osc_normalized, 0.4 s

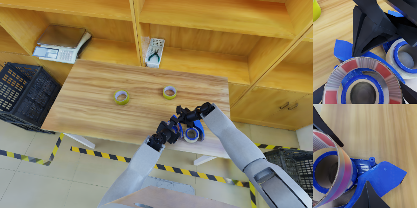R 494 14 75, -16 67 -73, 99 5 -16, 0. L 438 35 103, 64 -35 -68, -47 -88 1, 77. Base. Head 11 63. Camera 147 72 951, 45 9 -89, 20 -98 0

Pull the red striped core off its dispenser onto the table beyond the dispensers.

[0.001, -0.003, -0.002, 0.000, 0.000, 0.000, 1.00, 0.004, -0.002, 0.072, -0.003, -0.005, 0.000, -0.33, 0.000, 0.000, 0.000, 0.000, 0.000]
